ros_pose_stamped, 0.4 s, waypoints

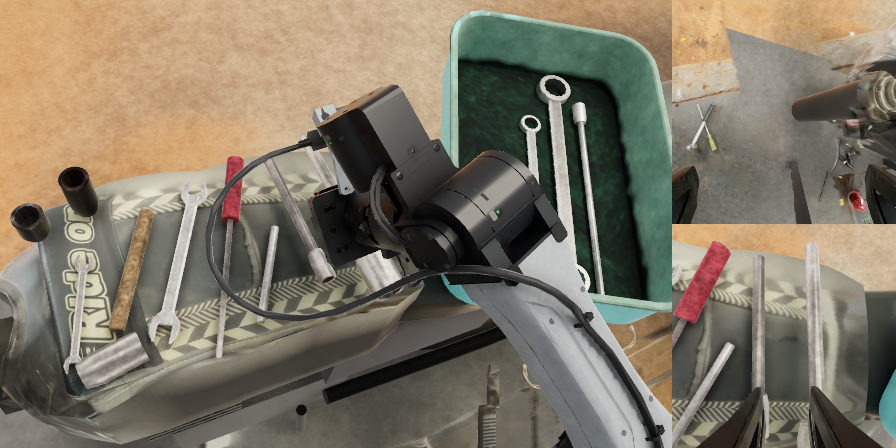R 335 -163 198, 52 9 -85, 19 -98 1, 29. L 280 358 168, 46 1 -89, -1 -100 -1, 98. Camera 60 -7 752, 42 -24 -88, -26 -96 13
right_pose: {position: {x: 0.3350, y: -0.1628, z: 0.1983}, orientation: {x: -0.958, y: -0.092, z: -0.272, w: 0.021}}
right_gripper: {position: 0.0288}
left_pose: {position: {x: 0.2804, y: 0.3579, z: 0.1683}, orientation: {x: -0.972, y: 0.007, z: -0.236, w: 0.006}}
left_gripper: {position: 0.0982}

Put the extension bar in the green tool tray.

right_pose: {position: {x: 0.3388, y: -0.1427, z: 0.1862}, orientation: {x: -0.960, y: -0.095, z: -0.264, w: 0.023}}
right_gripper: {position: 0.0289}
left_pose: {position: {x: 0.2804, y: 0.3578, z: 0.1684}, orientation: {x: -0.971, y: 0.006, z: -0.237, w: 0.005}}
